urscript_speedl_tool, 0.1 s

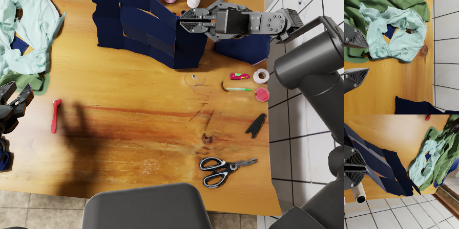R 99 583 374, -69 63 36, -1 -51 86, 9. L -358 737 221, 7 59 81, 100 -1 -8, 37. Camera 880, 10 97 20, 99 -10 0

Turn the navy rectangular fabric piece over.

speedl(in_tool([0.003, -0.065, -0.010, 0.03, -0.01, -0.01]), a=5) # right
rq_move(255) # right
speedl(in_tool([0.000, 0.000, 0.000, 0.00, 0.00, 0.00]), a=5) # left
rq_move(165) # left
